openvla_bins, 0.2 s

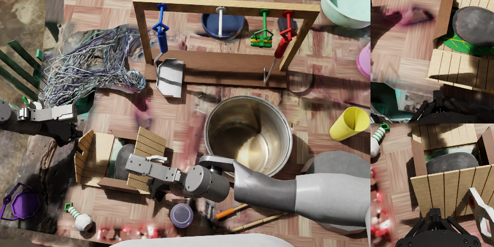R -95 162 882, -56 14 82, 27 -90 34, 0. L -314 33 961, 57 21 80, 14 93 -34, 0. Camera 967, 0 -35 -94

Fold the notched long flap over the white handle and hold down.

116 125 127 129 125 131 2 131 130 130 128 128 128 0
